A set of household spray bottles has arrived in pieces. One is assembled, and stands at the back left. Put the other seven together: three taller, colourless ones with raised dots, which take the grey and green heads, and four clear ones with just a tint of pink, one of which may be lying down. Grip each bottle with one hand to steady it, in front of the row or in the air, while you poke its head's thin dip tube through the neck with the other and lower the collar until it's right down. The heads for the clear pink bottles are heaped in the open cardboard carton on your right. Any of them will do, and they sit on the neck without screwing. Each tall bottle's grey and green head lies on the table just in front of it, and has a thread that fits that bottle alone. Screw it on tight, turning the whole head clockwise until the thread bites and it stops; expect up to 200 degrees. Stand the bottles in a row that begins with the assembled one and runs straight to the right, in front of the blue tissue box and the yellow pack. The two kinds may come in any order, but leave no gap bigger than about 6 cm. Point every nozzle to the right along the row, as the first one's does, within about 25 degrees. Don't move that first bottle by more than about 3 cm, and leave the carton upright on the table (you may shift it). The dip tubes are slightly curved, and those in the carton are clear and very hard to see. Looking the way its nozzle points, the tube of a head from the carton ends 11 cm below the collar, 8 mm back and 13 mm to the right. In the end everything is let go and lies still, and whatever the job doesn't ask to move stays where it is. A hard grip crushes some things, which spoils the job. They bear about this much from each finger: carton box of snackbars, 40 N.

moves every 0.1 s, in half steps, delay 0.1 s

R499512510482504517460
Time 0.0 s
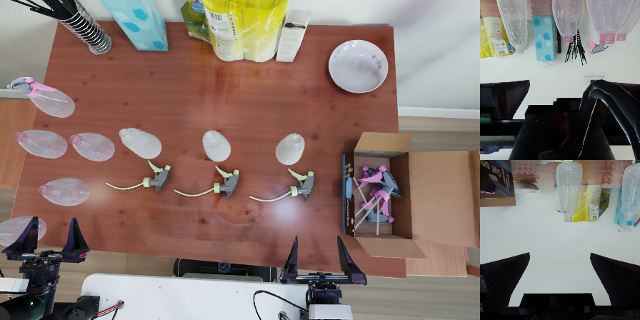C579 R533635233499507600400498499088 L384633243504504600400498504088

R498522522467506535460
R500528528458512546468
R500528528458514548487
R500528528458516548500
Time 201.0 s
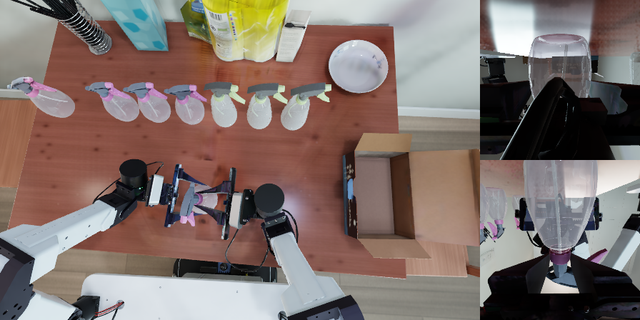C579 R463646253401508513487501401028 L465664253596524486515499599076

R504498504500502526490 L494518503495494508490
R500500504498502518490 L494518503495494508490
R496504502499502508490 L496518502495494506490
R494506501 L496518502495494506490
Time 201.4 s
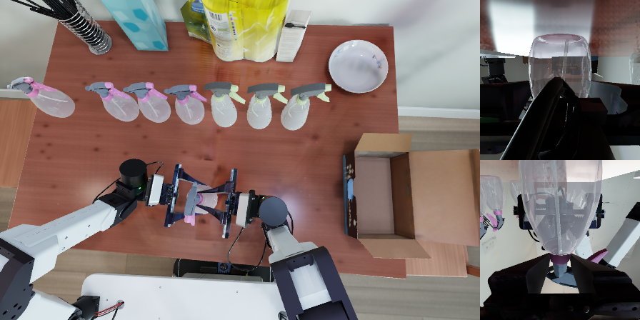C579 R463647253401495514486500401028 L465664253596524486515499599076

R496506502 L496518504495494506490
R500504502 L496518502497496508490
R500504502 L496518502497496508490
R498506502 L496518502497496508490
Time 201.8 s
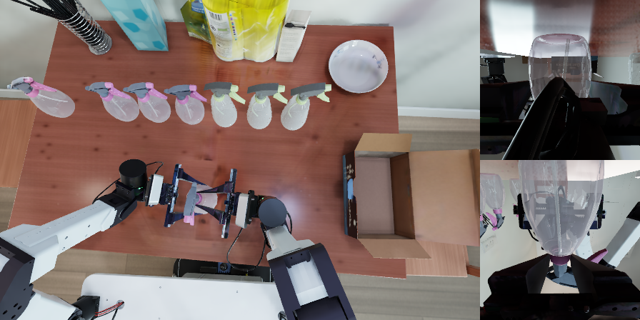C579 R463647253401494514486501401028 L465664253596524486514500599076

R498506502 L496518502497496506490
R500504502 L496518502497496506490
R502504502 L496518502497494506490
R500504502 L496518502497496506490
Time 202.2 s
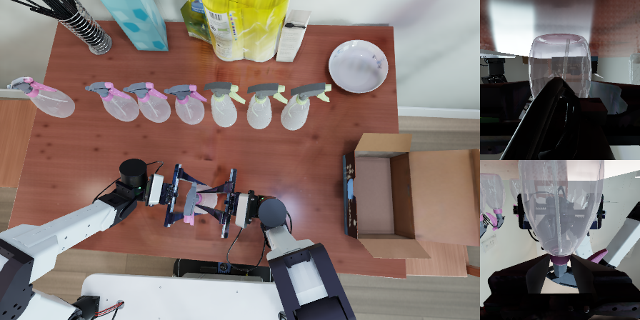C579 R463647253401494514486500401028 L465664253596524486514500599076

L496518502497496506490
L496518502497496506490
L496518502497496506490
L496518502497496506490
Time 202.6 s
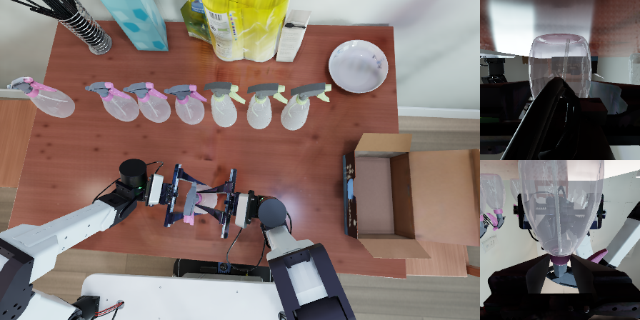C579 R463647253401494514486500401028 L465664253596524486514500599076

L496518502497496506490
R500502502498500500515 L496518502497496506490
R500502502498500500515 L496518502497496506490
R500502500498500500514 L496518502497496506490
R501496494 L496518502497496506490
R501496494 L496518502497496506490
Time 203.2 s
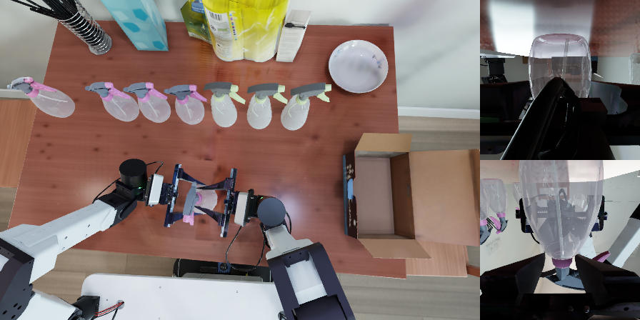C579 R462648254401495516484497401043 L465664253596524486514500599076

R500496496 L496518502497496506490
R500494496 L496518502497494506490
R533490495501510488500 L496518502497494506490
R563486492498520478500 L496518502497496506490
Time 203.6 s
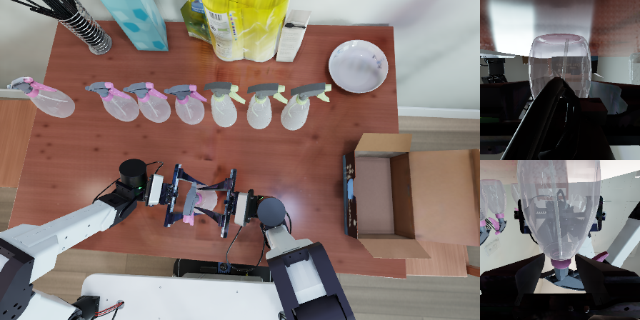C579 R463648253401496515485497401043 L465664253596524486514499599076

R585486491496532474500 L494492503495494508490
R589494490492540473500 L492464505497494508490
R600488483492552481500 L466458523498482504490
R610482478493562487500 L442452539500474496490
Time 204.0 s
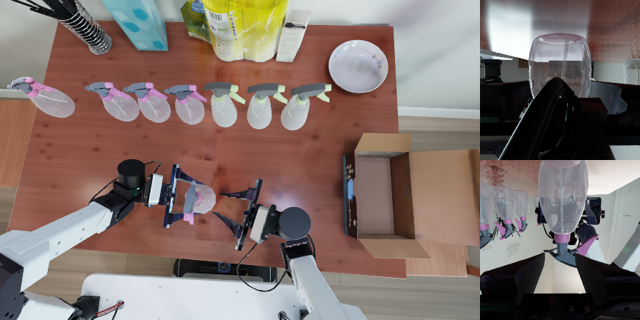C579 R478644250407511535464497407043 L463663254595530491509503600076

R617476476495566492500 L418460559505464492490
R619474476495568493500 L410464566507458491490
R619476474492568495500 L403468572509456491490
R619478472490570495500 L403464572509456491490
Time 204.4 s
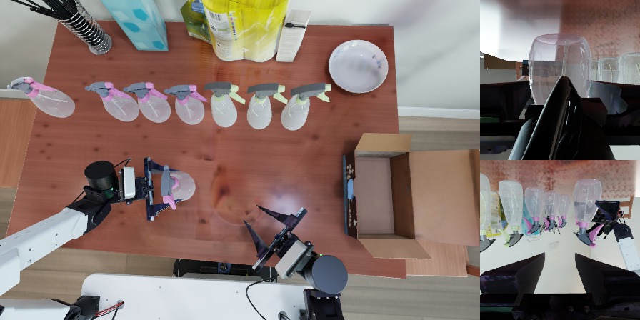C579 R500638244430516569430500429043 L447661265594531516482504598076

R619480470490570495500 L403464572509456493490
R621482467488570497500 L403464570509456493490
R578494479490544499500 L401466572510456495490
R531500491494518501500 L401466572510456495490
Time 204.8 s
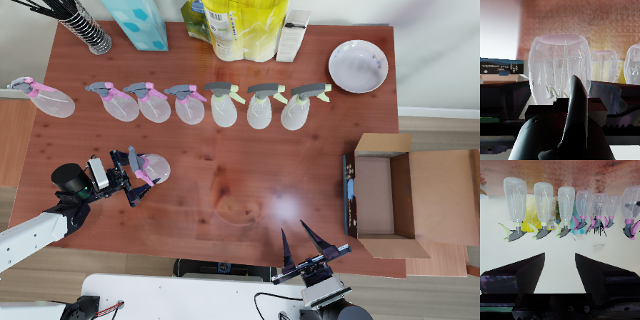C579 R521633238465520591407500464043 L427660278583531546451503587076

R504498498 L401466572510456495490
R504490500 L401466570510456495490
R504490502 L401468572510456495490
R502490502 L401466574512456497490
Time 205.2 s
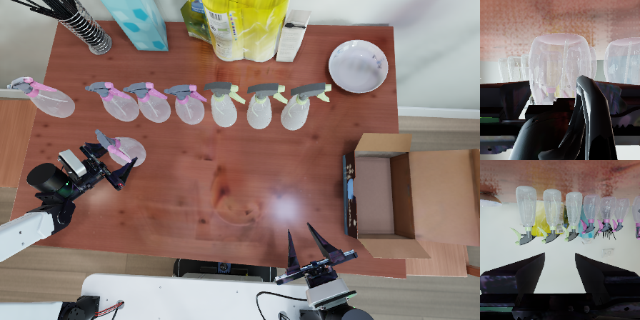C579 R523635238468523592405499468043 L407659291564531571425502567076

R500490500 L401466574512456497490
R500492500 L399466573512456497490
R500496500 L399466573510454497490
L399466571510454497490
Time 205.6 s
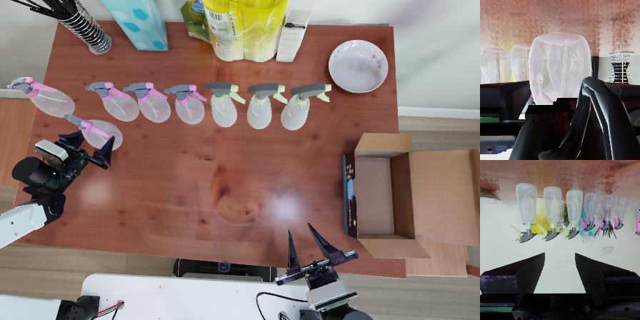C579 R523634238469522592405499468043 L387659304537530588408500539076

L411470572510460497490
L421476575510466497490
L455482574510482497490
L482488573510494497490
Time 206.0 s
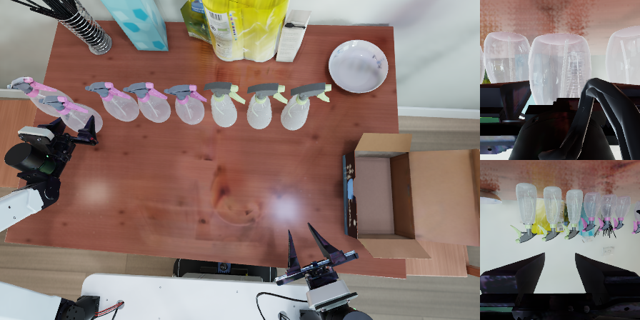C579 R523634238469522592405499468043 L370659317512529595401499513076

L502494566508502497490
L511498561508504499490
L512498541508506499490
L510498523508506497490
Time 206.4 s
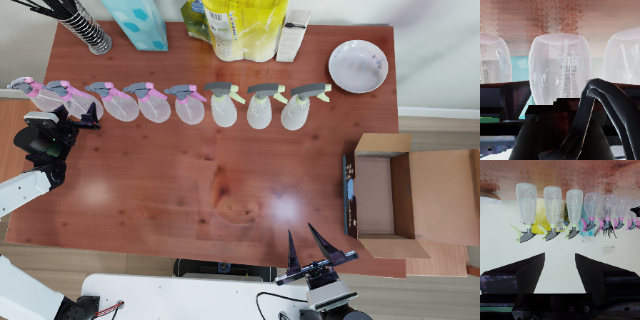C579 R523634238469522592405499468043 L368663328508530595400499509076

L509496513510506497490
L507502507508506497490
L510502503506506499490
L510500503502506498490
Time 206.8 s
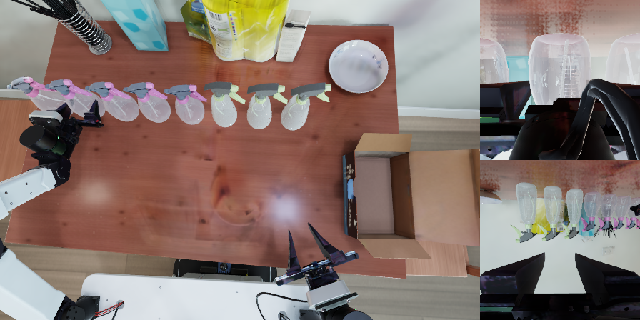C579 R523633238469522592405499468043 L368664330508526596400499509076

L508500501502506498490
L510500501500506498490
L510500501500506498490
L510500501500506498490
L508500501500506498490
L508500499
L506500499
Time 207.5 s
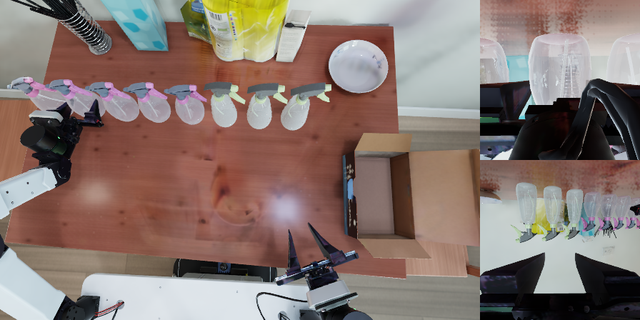C579 R523633238469522592405499468043 L368664331509525596400499510076

L506500499
hold
hold
hold
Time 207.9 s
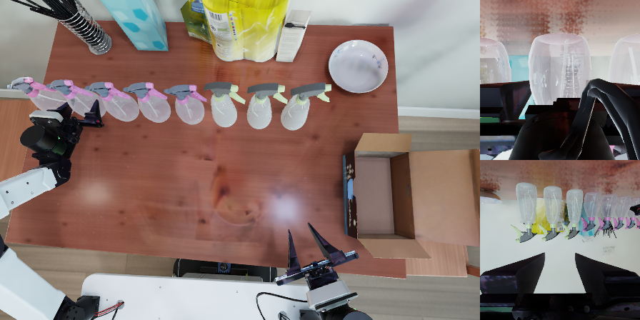C579 R523633238469522592405499468043 L369664331511525596401500511076

hold
L500498500500500500514
L500498500500500500513
L500500500500500500511
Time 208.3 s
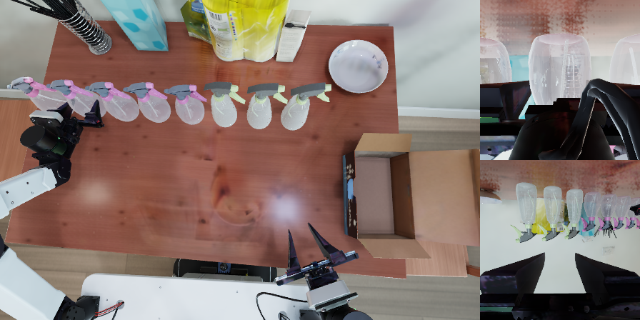C579 R523633238469522592405499468043 L370665330511527596401500512081

L495484506506498501500
L493482507508498503500
L493484505506498503500
L496490504
